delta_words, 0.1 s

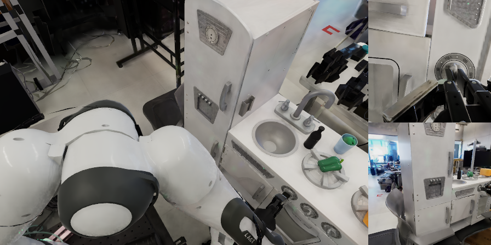R 328 770 268, 74 23 64, 9 -97 24, 13. Camera 987, 0 80 60, 100 0 0

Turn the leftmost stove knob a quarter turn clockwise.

R down 1 near 1 tipaway 21 cw 7 tipleft 18 close 12
